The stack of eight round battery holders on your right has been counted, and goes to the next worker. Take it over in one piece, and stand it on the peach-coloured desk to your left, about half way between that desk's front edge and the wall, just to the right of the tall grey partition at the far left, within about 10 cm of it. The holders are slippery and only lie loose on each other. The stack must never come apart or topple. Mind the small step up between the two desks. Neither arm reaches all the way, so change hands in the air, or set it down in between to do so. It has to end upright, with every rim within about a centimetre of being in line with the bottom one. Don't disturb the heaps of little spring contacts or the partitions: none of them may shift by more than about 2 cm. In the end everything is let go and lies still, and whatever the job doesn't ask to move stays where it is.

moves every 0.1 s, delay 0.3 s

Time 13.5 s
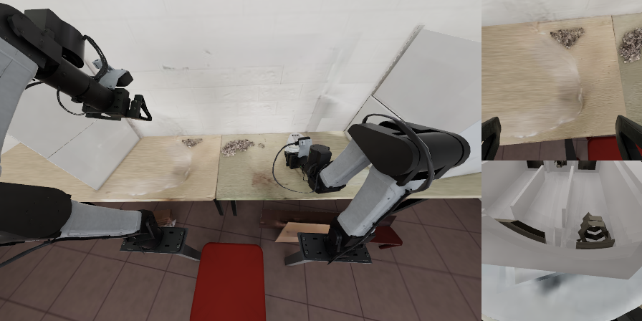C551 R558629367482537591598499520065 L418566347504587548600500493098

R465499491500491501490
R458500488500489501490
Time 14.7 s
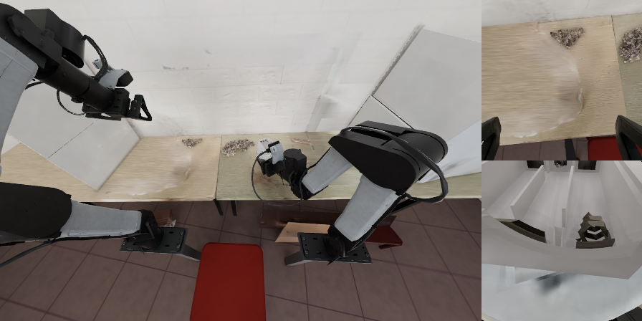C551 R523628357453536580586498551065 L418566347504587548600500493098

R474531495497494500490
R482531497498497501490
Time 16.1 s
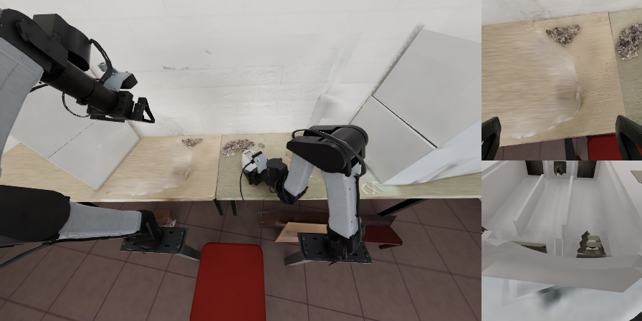C551 R509640355443537574579498561080 L422569346507588547599499488098

R499509497496500499517 L531509509512506498500
R499507498496500499509 L536511509512507498500
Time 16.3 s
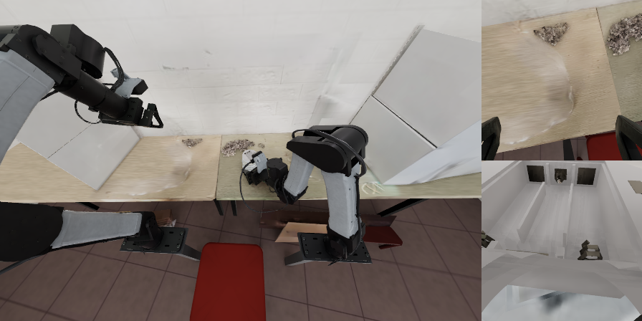C551 R509640355443536574579498561082 L430572345511587548598499480098

R499507497496500499500 L525504510510504498500
R501503495496500499500 L525503511511504498500
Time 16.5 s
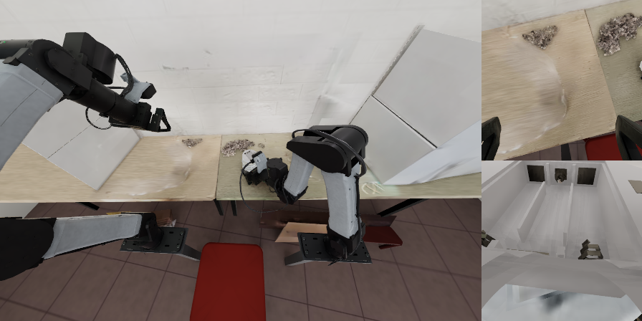C551 R509640355443536574579498561097 L435575345514585551597499475098

R503501492496500499500 L528505511511504498500
R506499489495500499500 L535512508511507497500
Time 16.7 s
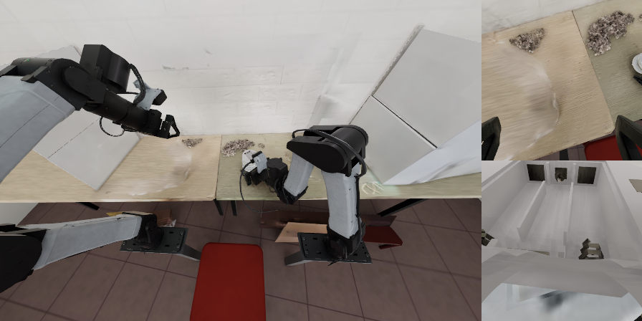C551 R509639355443536574579498561097 L441578344518583552595499469098

R505504489495500498500 L525505508509504497500
R508499485493500497500 L524505511510503496500
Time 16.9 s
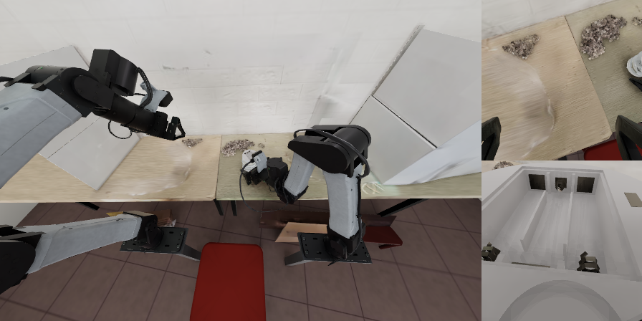C551 R509637355443535574579498561097 L445580345520581555594499466098

R512493481492500496500 L529505511512504496500
R516485477491500495500 L537511509512507496500
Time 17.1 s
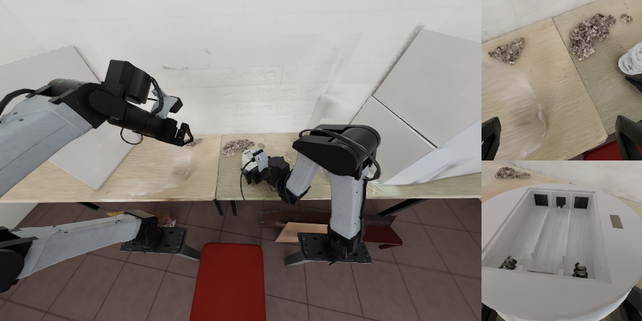C551 R510635354443535574579498561097 L451584344524580554592499460098

R511494482491500495500 L527505508510505496500
R512500482488500493500 L526502511511504495500
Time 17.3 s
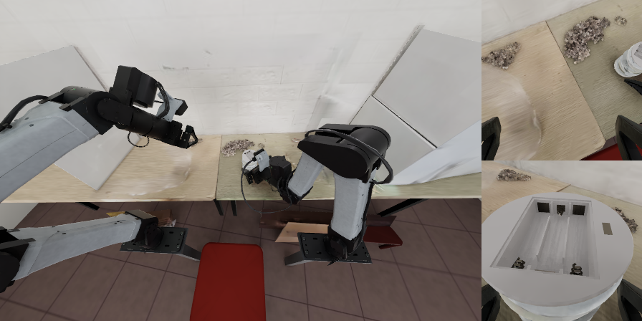C551 R511632352443536574579498561097 L454586345527578556591499458098

R514505480483500489500 L529504512511504494500
R516497477482500488500 L537511509511507494500
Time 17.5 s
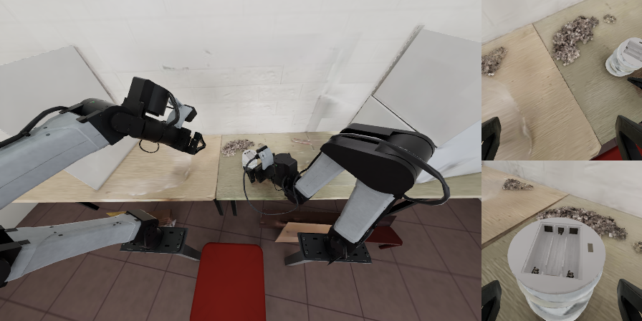C551 R513622350442532575579498561097 L461590343531577556588499452098

R513501482485500490500 L528506509509504495500
R515508490484502490500 L529505511510504495500
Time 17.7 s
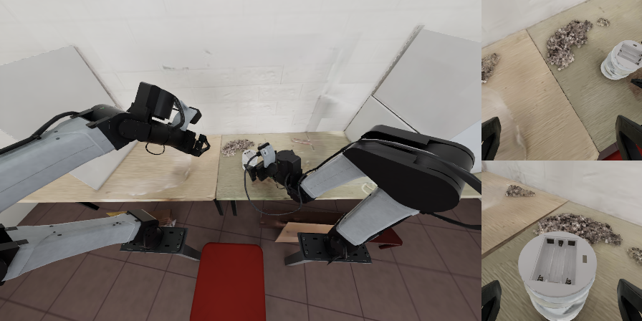C551 R514621348443536574579498561097 L464591344534574558587500450098

R521515494482504489500 L532506512510505494500
R524507496483505490500 L538514510510507493500
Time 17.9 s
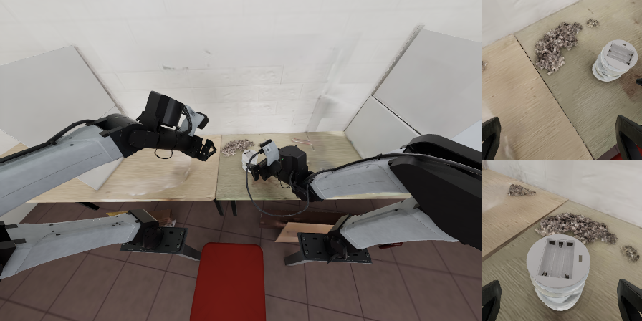C551 R516613346444537574579498561097 L470595343538573557584499445098

R519501499488504493500 L529509509508505494500
R523502505489506494500 L530507510509505493500
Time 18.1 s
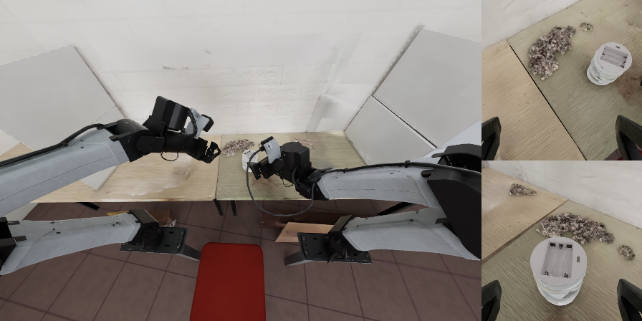C551 R518614345446545571579498561097 L474597344541570559582500443098

R530507510488508494500 L534504511510505492500
R537503515489511495500 L540511509510507492500
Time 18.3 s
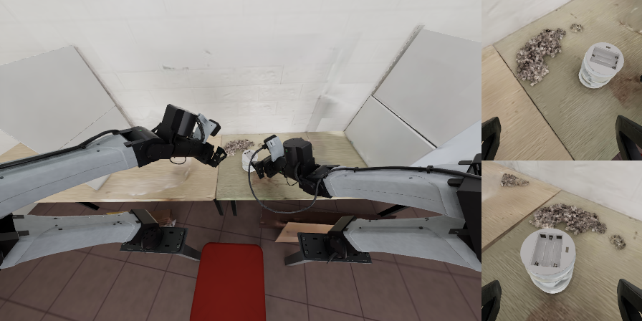C551 R521610346450547572582498558097 L479602344544569557579500439098

R526500511492507496500 L530508508508505494500
R521499509493506497500 L527503509509504493500
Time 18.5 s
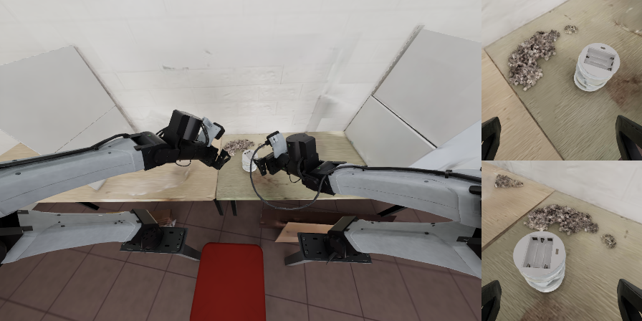C551 R526611347454551573584499554097 L483603344548566558577500436098

R519502509493505497500 L525498510509504492500
R520501510493505498500 L526501508508505493500
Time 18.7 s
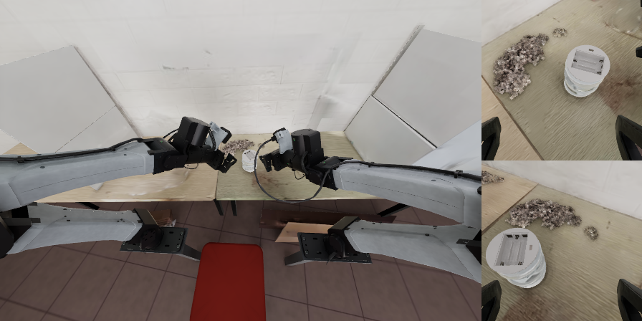C551 R532609351460553575588499548097 L488609344551565556574500433098

R517500510494504498500 L522503506507504494500
R513501507494503499500 L520501505506504495500
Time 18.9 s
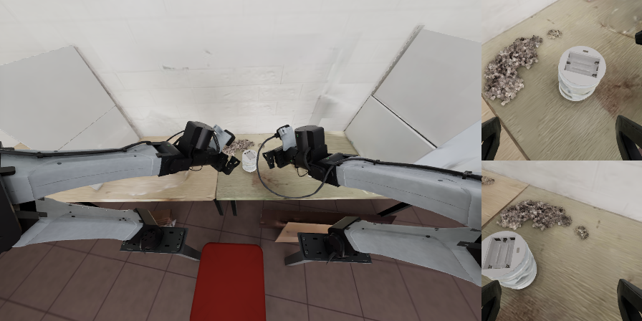C551 R535609352463555575589499545097 L491609345554562557573500431098

R509502505494502499500 L516498505506504495500
R507504504494501499500 L514497505505503496500
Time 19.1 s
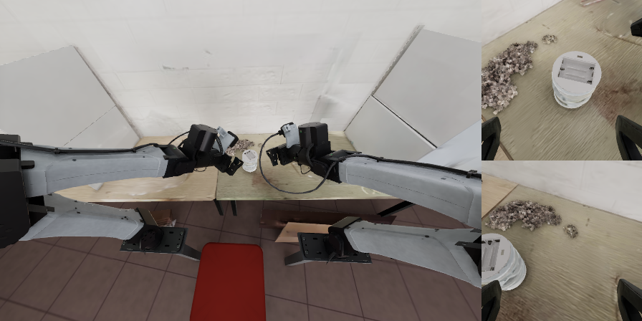C551 R539607354466556576591499541097 L494612345556561557572500430098

R506504504495501499500 L513498503505503496500
R506504505495501499500 L513500502504503497500
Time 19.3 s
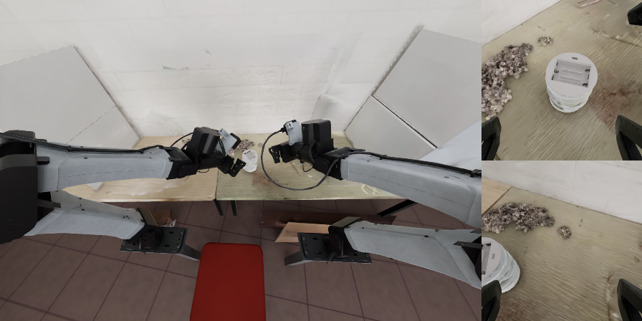C551 R541607355468556576592499540097 L496612346557559557571500429098

R506504505495501499500 L512502501504503497500
R506504505495501499500 L511502502503503497500
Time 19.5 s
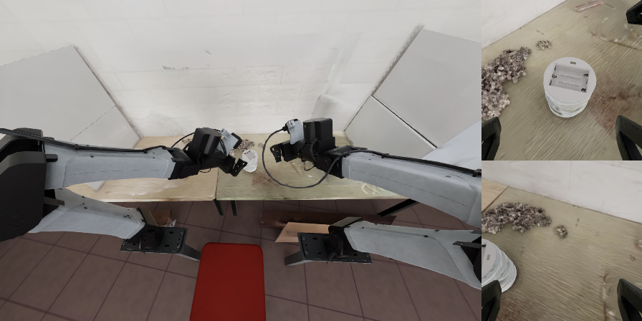C551 R542606356469556576592499538097 L497612346558557557570500429098

R504505504495501499500 L509500501503503497500
R502507502495500499500 L507498502503502498500
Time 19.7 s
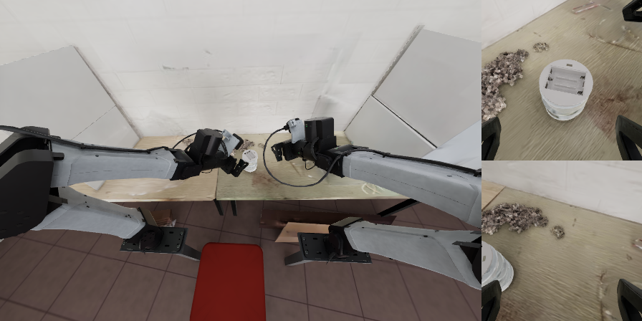C551 R543606356470557577593499537097 L499613346559557557569500428098

R500507501495500499500 L506497501503502498500
R500507501495499499500 L505497501502502498500
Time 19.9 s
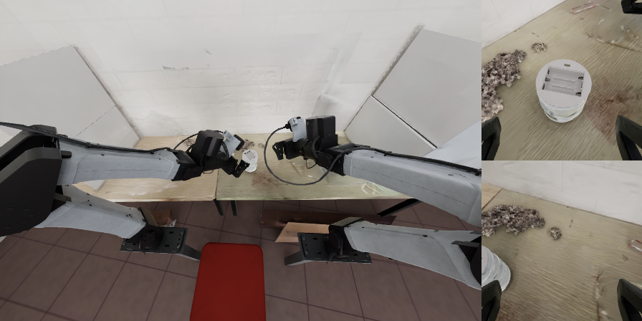C551 R544605357471557577593499536097 L499614346560556557569500428098

R499507501495499499500 L504498501
R499506502496499500500 L504499500
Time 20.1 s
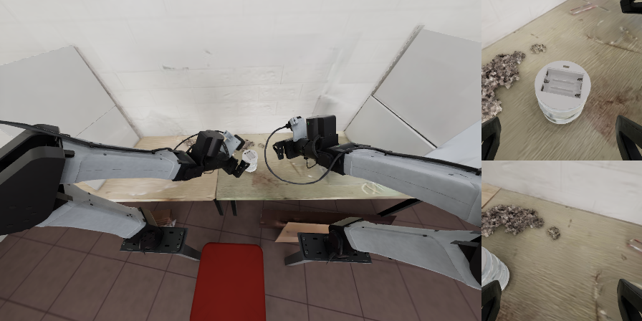C551 R544605357471557577593499536097 L500614346561555557569500427098

R499506502496500500500 L504499501
R499506502496500500500 L503499501
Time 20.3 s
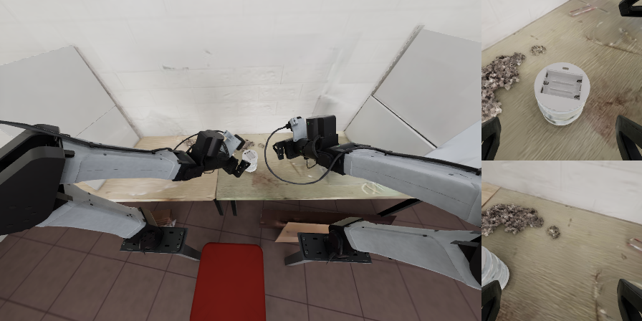C551 R545605357471557577593498536097 L500614346561555557568500427098

R499506502496500500500 L503499501
R499506502496500500500 L503499501
